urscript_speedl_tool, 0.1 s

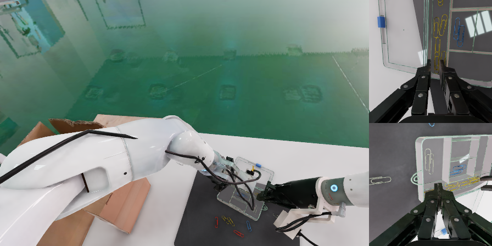R 177 677 222, -43 86 26, -73 -50 46, 0. L 90 673 288, 34 92 18, -47 33 -82, 12. Camera 713, -9 76 65, 99 12 0

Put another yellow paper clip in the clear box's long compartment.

speedl(in_tool([0.000, 0.000, 0.000, 0.00, 0.00, 0.00]), a=5) # right
rq_move(255) # right
speedl(in_tool([0.040, 0.064, -0.037, -0.08, -0.05, -0.58]), a=5) # left
rq_move(145) # left
